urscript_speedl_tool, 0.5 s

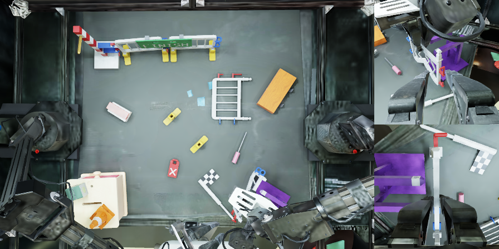R 166 729 -193, 1 100 1, -85 1 52, 8. L 67 687 -276, 87 28 41, 44 -2 -90, 21. Camera 853, -3 100 2, 100 3 0

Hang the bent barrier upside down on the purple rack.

speedl(in_tool([-0.011, -0.093, -0.003, -0.02, 0.03, 0.00]), a=5) # right
rq_move(255) # right
speedl(in_tool([0.000, 0.000, 0.000, 0.00, 0.00, 0.00]), a=5) # left
rq_move(166) # left
